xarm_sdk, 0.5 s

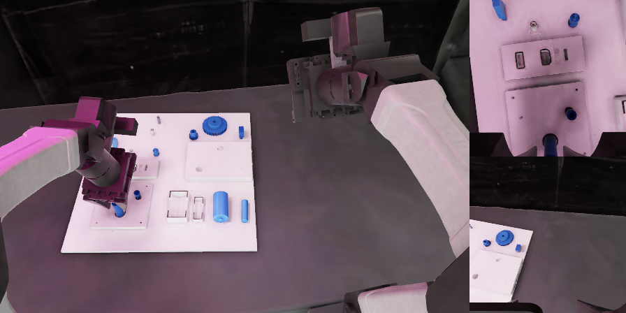R 340 -246 220, 75 1 -66, 2 -100 0, 73. L 325 148 47, 33 -10 -94, -30 -95 0, 32. Camera -124 0 706, 62 -13 -77, -20 -98 1
right.set_servo_cartesian([339.9, -246.1, 220.5, 179.7, -48.6, 1.4])
right.set_gripper_position(835)
left.set_servo_cartesian([325.2, 147.8, 46.9, -179.9, -20.1, -17.6])
left.set_gripper_position(362)

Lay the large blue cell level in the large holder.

right.set_servo_cartesian([339.8, -246.0, 220.2, 179.7, -48.6, 1.3])
left.set_servo_cartesian([325.3, 144.4, 91.1, -179.7, -20.4, -17.6])
left.set_gripper_position(356)
